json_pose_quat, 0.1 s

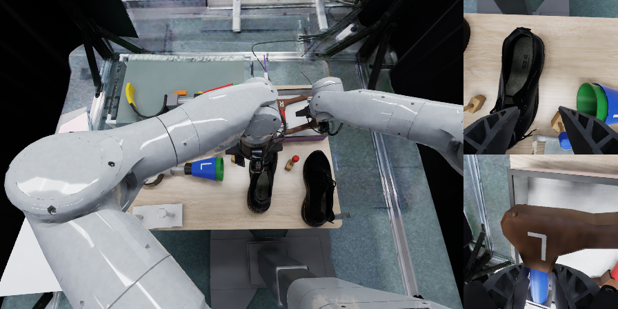R 574 -114 86, 37 -23 -90, -7 96 -28, 21. L 344 140 176, -17 -3 -98, -4 100 -2, 42. Camera 165 202 792, 32 0 -95, -1 -100 0
{"right": {"position": [0.574, -0.114, 0.086], "rotation": [0.183, -0.059, 0.973, -0.131], "gripper": 0.021}, "left": {"position": [0.344, 0.140, 0.176], "rotation": [0.086, 0.020, -0.996, 0.013], "gripper": 0.042}}

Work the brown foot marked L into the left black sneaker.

{"right": {"position": [0.568, -0.106, 0.112], "rotation": [0.191, -0.078, 0.970, -0.128], "gripper": 0.000}, "left": {"position": [0.350, 0.136, 0.184], "rotation": [0.091, 0.053, -0.994, 0.021]}}
